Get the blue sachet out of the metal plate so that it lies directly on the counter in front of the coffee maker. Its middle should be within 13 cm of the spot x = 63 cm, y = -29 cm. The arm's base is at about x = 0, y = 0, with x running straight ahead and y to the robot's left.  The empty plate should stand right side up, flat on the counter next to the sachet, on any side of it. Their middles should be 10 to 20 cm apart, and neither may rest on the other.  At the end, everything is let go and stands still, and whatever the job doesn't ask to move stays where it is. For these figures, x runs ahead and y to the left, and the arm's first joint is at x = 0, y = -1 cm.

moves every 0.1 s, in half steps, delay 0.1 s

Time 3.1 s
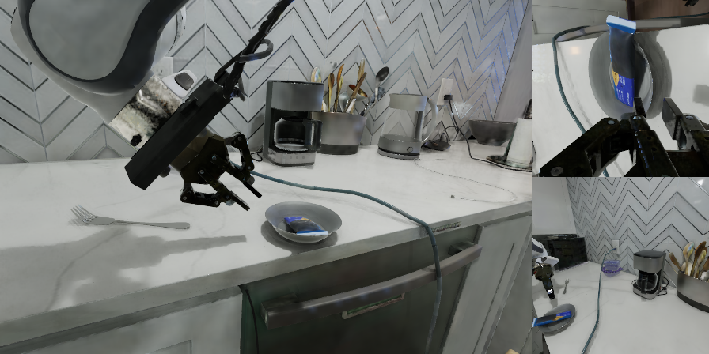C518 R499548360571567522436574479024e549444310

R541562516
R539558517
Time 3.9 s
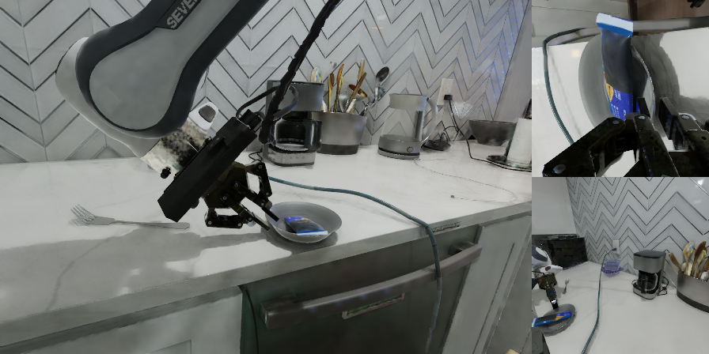C518 R507558363572567521437575479018e550445313

R506510504501498506500
R506508504
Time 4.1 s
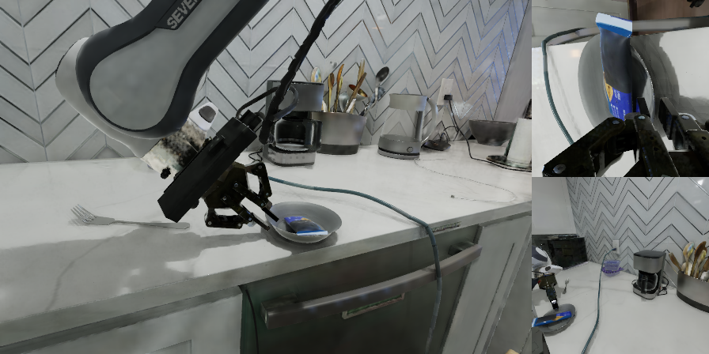C518 R506558363571567521436574479018e550445313

R508506503
R508500503
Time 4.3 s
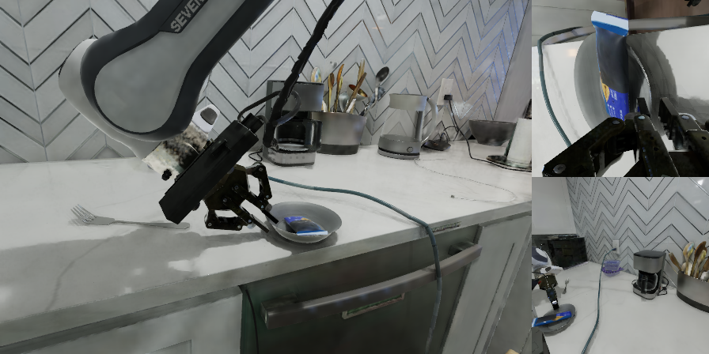C518 R507559363570568521436574479018e551445312

R504496500
R502496499
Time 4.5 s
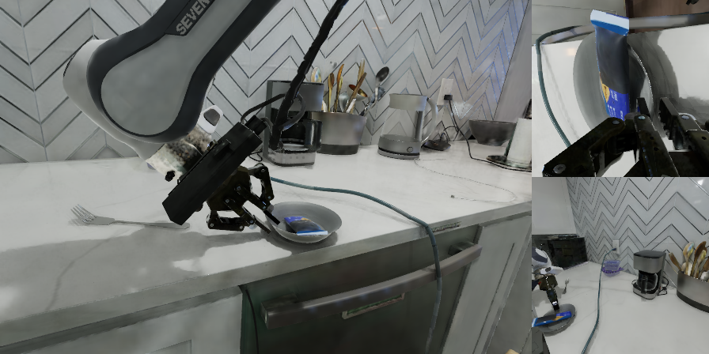C518 R507559364570568522435573480018e551444311

R501498497500500500482
R499500498497500499482
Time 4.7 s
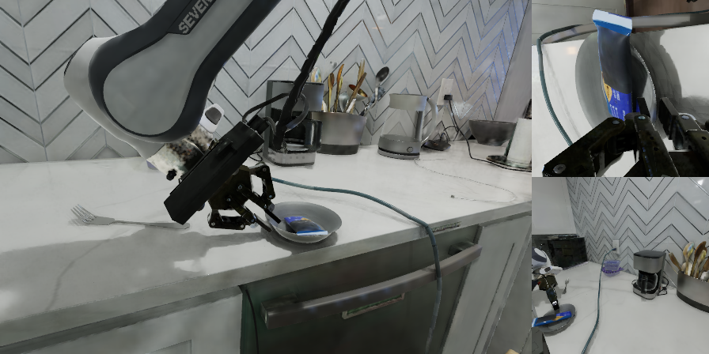C518 R508559364570568523435573480015e551444310

R498502496497500499486
hold
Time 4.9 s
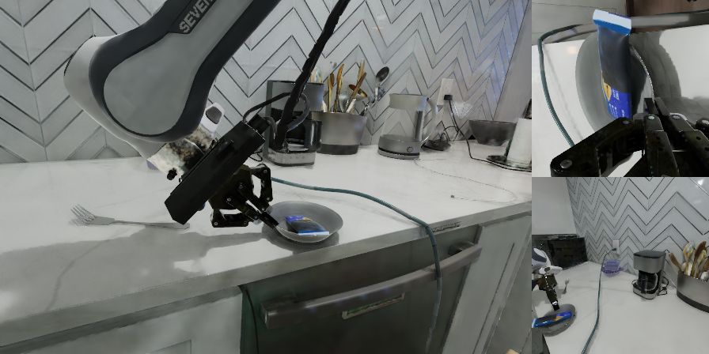C518 R508559364570568523435573480004e551444310

hold
hold
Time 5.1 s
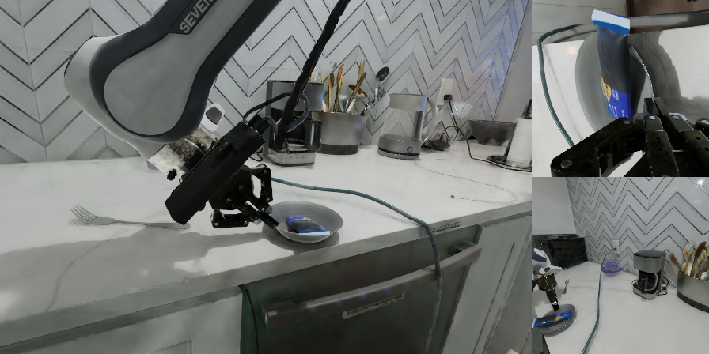C518 R508559364570568523435573480004e551444310

hold
hold
hold
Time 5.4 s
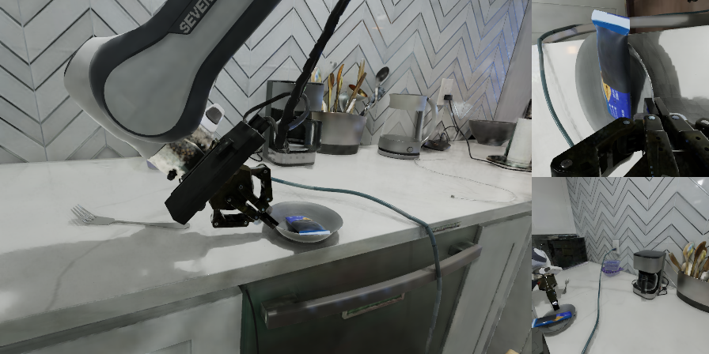C518 R508559364570568523435573480004e551444310

hold
hold
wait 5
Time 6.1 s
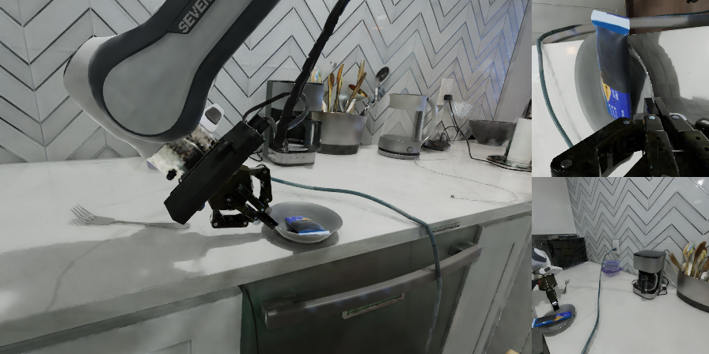C518 R507559363569568523435573479004e551444310

hold
hold
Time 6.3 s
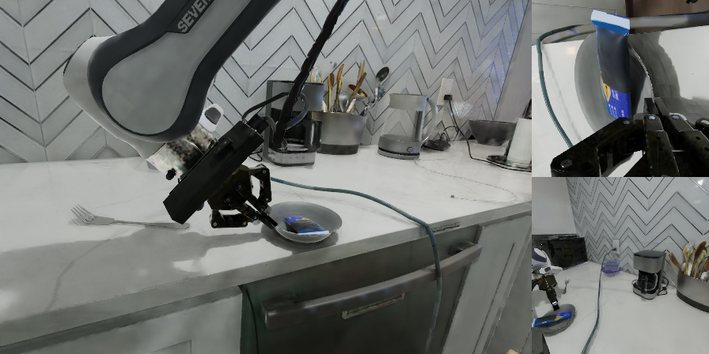C518 R507559363570568522435573479004e551444311

hold
hold
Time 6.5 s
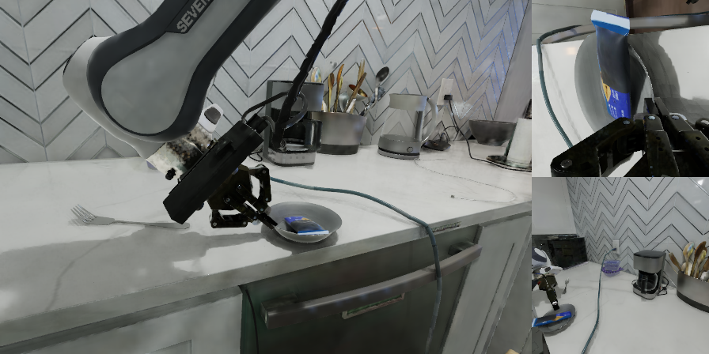C518 R507559363570568522435573479004e551444311

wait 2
R503484501
R504466505
R512432516500498500497
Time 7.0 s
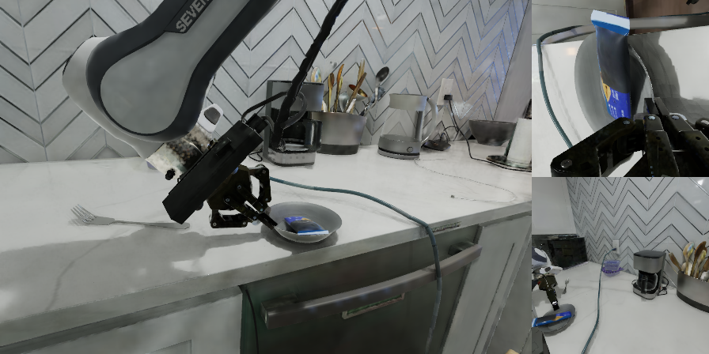C518 R507559363570568522435573479004e551444311

R521400530502494499496
R550386567504490498496
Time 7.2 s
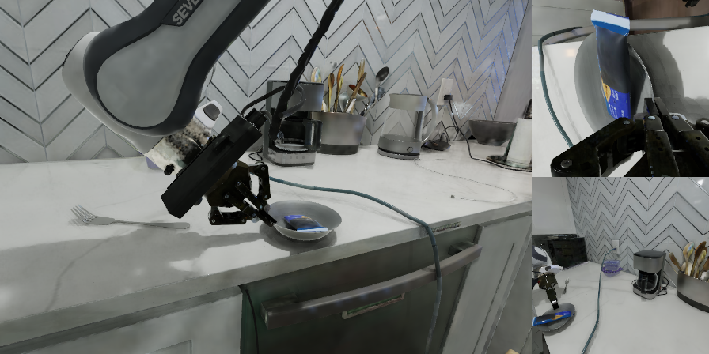C518 R507555364570569521435573478004e552443309

R577386598505486497496
R601414625505484497496
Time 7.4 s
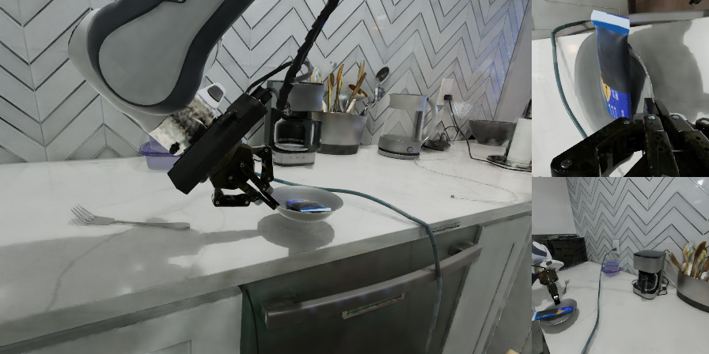C518 R510547370569568522436573476004e554441305

R611444642506480499496
R615470651506476499497
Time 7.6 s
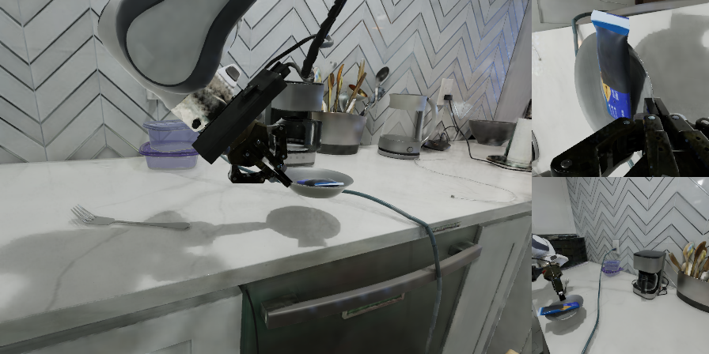C518 R517542379569569523436572474004e557440302

R616486652507472497496
R614490652507472497496
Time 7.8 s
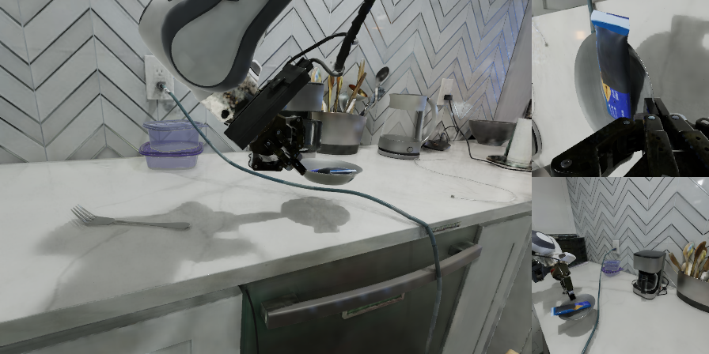C518 R525541391567569526437572472004e559439302

R610490649507470497497
R607488648507472497497
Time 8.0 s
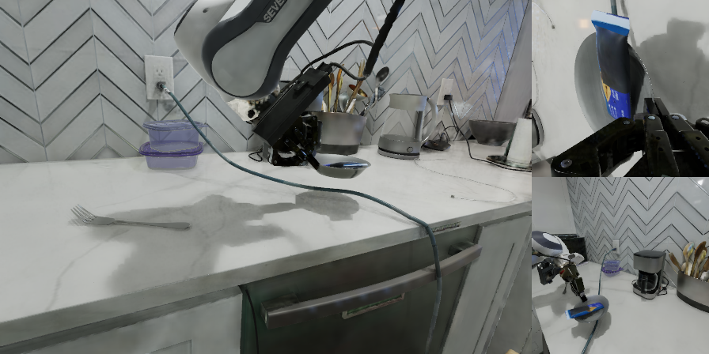C518 R531542399566569529438572470004e560439303

R605488647507472497497
R601492649506472495497
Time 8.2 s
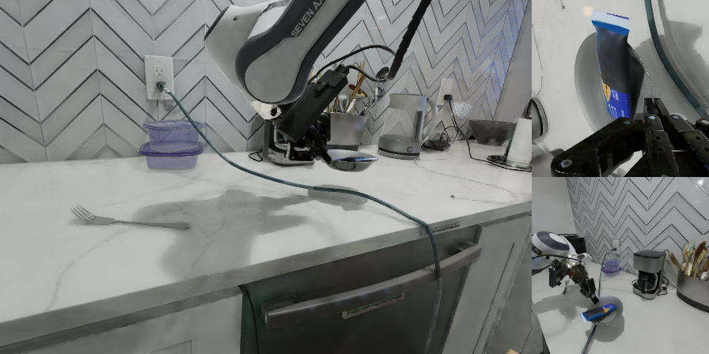C518 R540541410565569533440573467004e562439304

R598496650505474496496
R592512653505476496496
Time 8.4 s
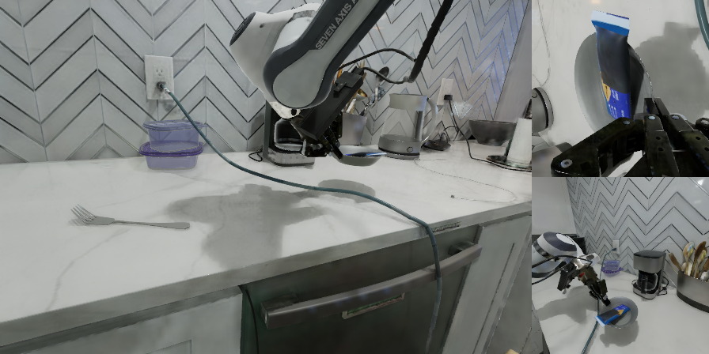C518 R550541422563568538443574465004e565440308

R587526656504478498497
R570556635504482498497
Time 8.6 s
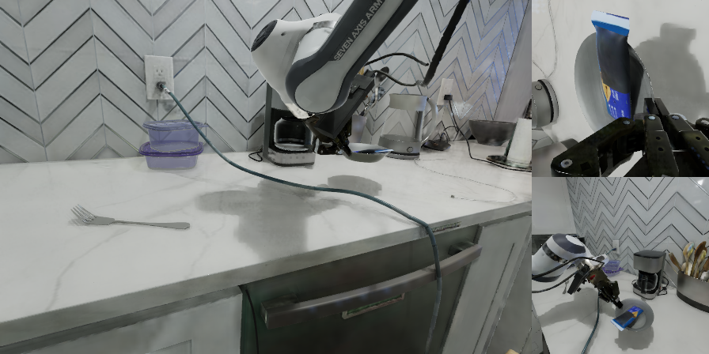C518 R556542430563567540444574463004e566441312

R553580614502486499497
R528580580502488499497
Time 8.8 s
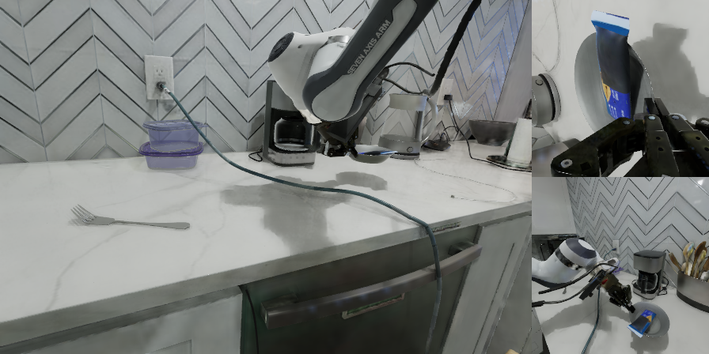C518 R564548441562567541446574461004e568444320

R507572556503490501497
R497548539507492501497
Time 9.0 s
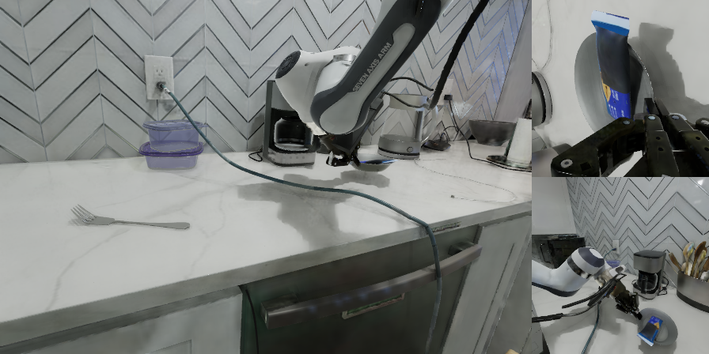C518 R566555444562567540447574459004e569447326

R493530530510494502497
R493510526510494502497
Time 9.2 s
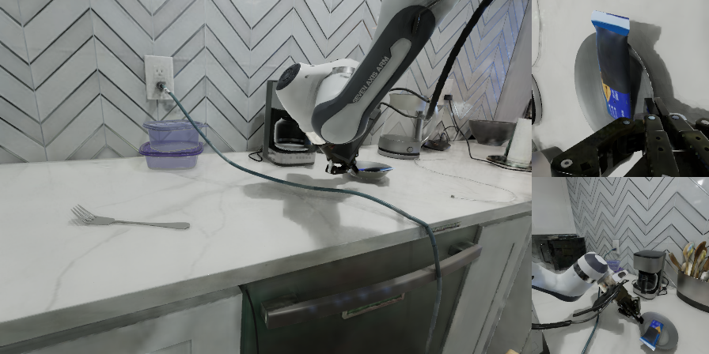C518 R566559445562567541447574459004e569449328

R492500520508494503496
R492500515508494503521
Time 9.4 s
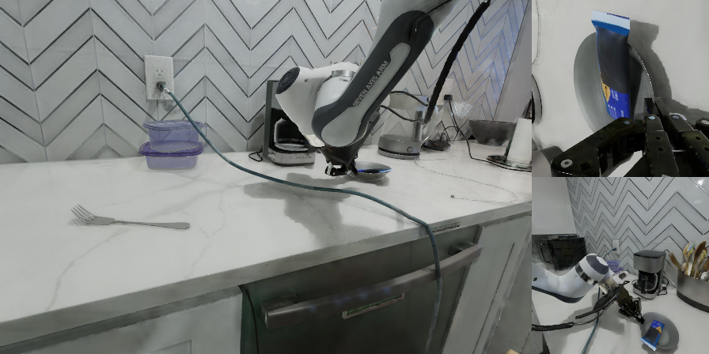C518 R566559446562567541447574459004e569449329

R494500514508494503521
R494500514508494503519
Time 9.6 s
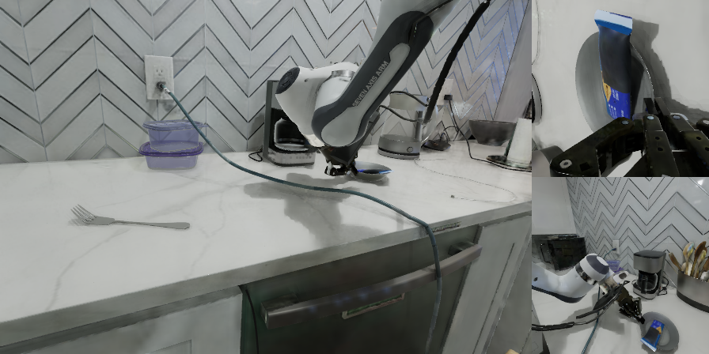C518 R566559446562567541447574459015e569450329

R494498514508494503509
R494498510505496502500
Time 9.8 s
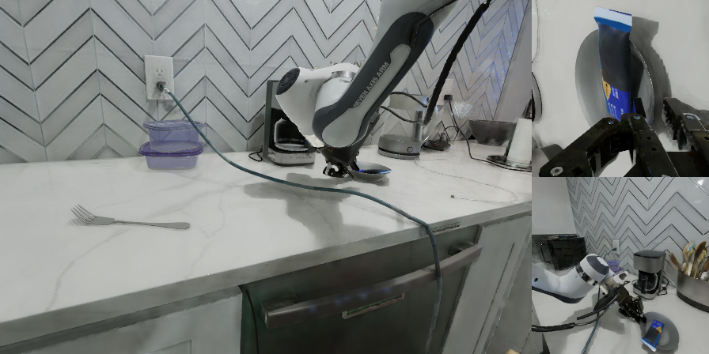C518 R566559447561567543447575460025e569450330

R497498504
hold
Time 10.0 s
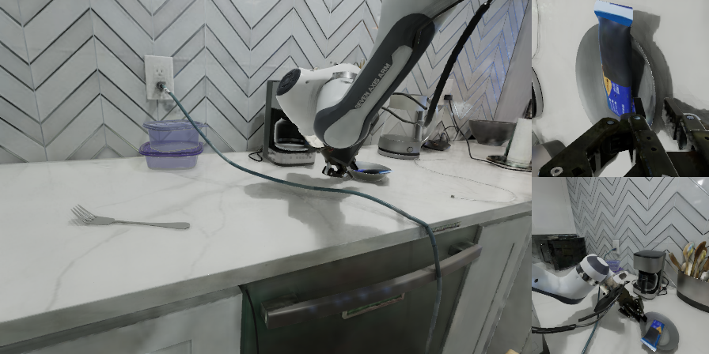C518 R565559448560566544447575460025e569450330

hold
hold
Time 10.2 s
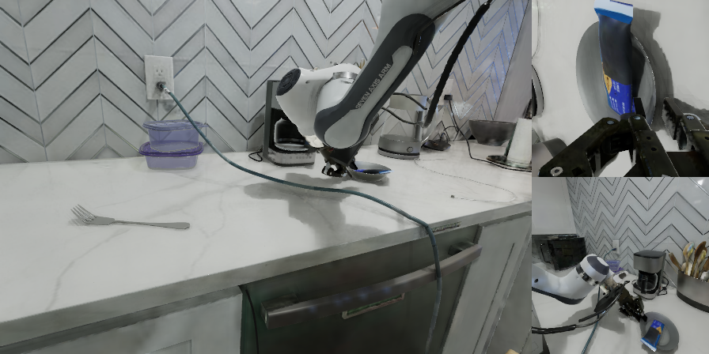C518 R565559448560566545447575460025e569450330

hold
hold
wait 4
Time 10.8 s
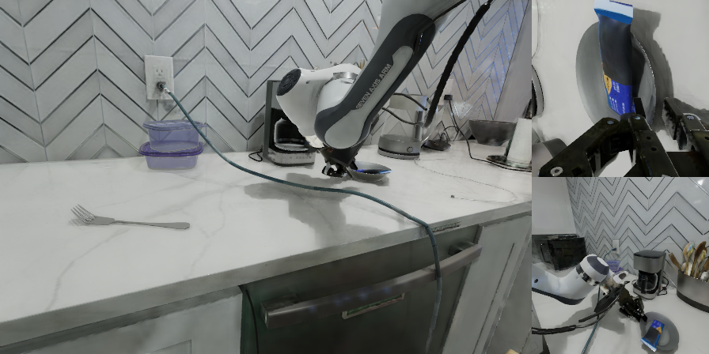C518 R566559448560566544447575460025e569450329

hold
hold
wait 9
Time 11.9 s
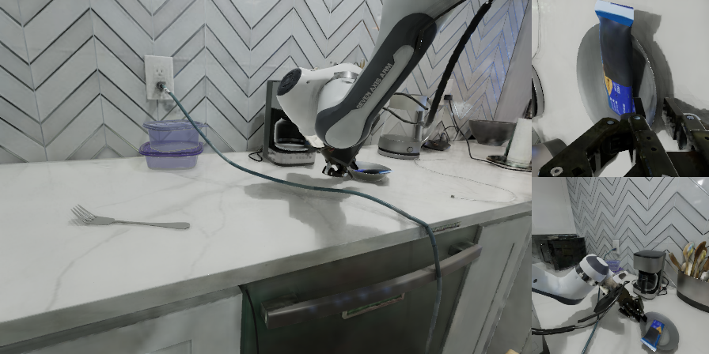C518 R565559448560566545447575460025e569449329

R490490494
R480478487
R476458483489504514540
R478442477478510528540
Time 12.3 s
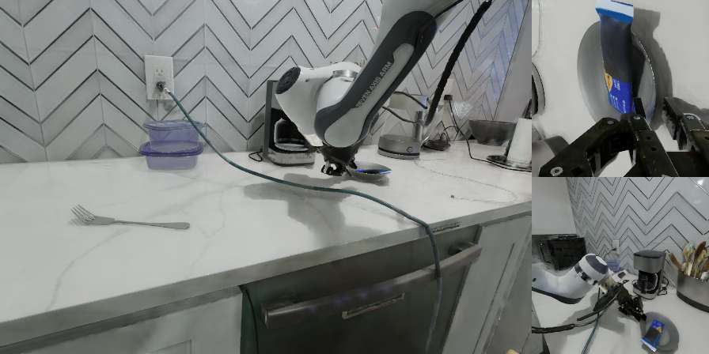C518 R564558447560567545447575460026e569449328

R495436485468512540536
R510434502465512546527
